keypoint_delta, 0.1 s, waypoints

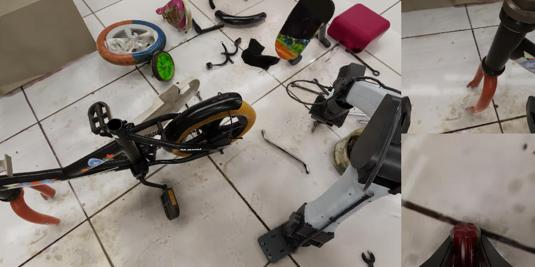R 412 688 373, 13 97 21, 85 0 -52, 20. L -406 398 -19, -37 54 75, 89 0 45, 98. Camera 702, 0 91 42, 100 0 0

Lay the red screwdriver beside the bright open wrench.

R500478499509500493491500503 L500500500
